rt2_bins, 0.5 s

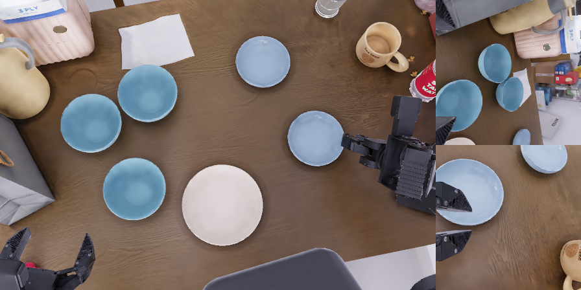R 352 -316 82, 48 9 -87, -24 -94 -23, 28. L 267 318 235, 78 -25 -58, -30 -96 1, 108. Camera 155 44 1114, 23 -5 -97, -19 -98 0

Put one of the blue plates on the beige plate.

0 140 135 91 128 128 128 255 128 128 128 128 128 128 0
